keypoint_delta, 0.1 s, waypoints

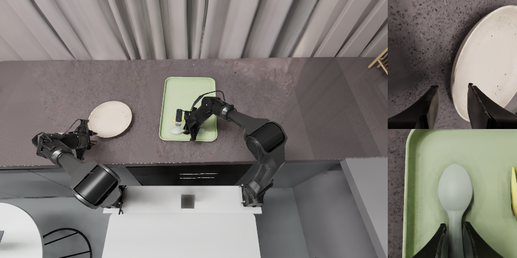R -28 810 445, -45 89 0, 2 1 100, 15. L -408 767 385, 15 83 54, 17 -56 81, 28. Camera 829, 1 87 49, 100 -1 0

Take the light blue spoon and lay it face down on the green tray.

R500502500502501515501501484 L500500501501502496502497503
